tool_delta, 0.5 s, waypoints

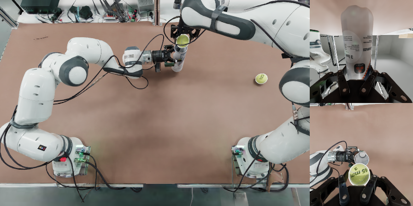R 133 703 615, -5 100 -2, 100 5 4, 68. L 143 842 642, 99 -13 0, 0 0 100, 74. Camera 1037, -2 93 36, 100 2 0

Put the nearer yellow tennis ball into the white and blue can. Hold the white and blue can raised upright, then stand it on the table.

R507501492494503503459 L492512496499500499460
